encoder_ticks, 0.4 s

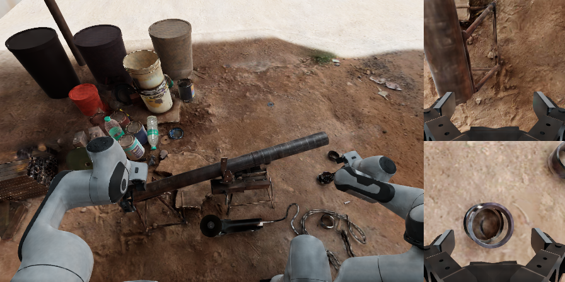R joints 77 -43 -125 -128 -34 161 -85, 462 -642 81, 41 10 -91, 23 -97 0, 85. L joints 0 -40 0 -153 1 113 45, 335 274 306, 0 2 -100, -100 0 0, 85. Camera -70 -4 1098, 63 -4 -77, -10 -100 -3
2923,1562,631,592,1664,3881,1079,85,2046,1594,2048,308,2059,3334,2555,85

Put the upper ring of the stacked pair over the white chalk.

2933,1522,627,623,1671,3849,1072,85,2046,1594,2048,308,2059,3334,2555,85
